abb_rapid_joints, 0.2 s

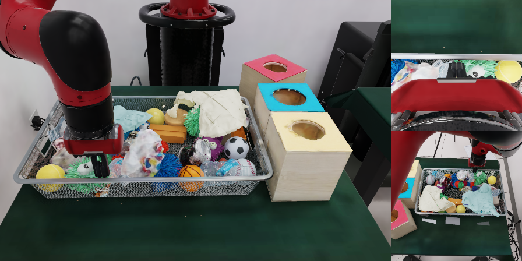R joints -24 -13 -8 61 10 44 67, 733 -209 81, 0 0 -100, -1 -100 0, 0. Camera 1177 -68 521, -79 8 -61, 7 100 4
MoveAbsJ [-24.4,-13.1,-7.8,60.8,10.3,44.2,66.6], vmax, fine, tool0;
g_MoveTo 0.0;

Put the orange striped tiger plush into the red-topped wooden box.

MoveAbsJ [-24.4,-12.8,-7.8,60.7,10.4,43.9,66.6], vmax, fine, tool0;
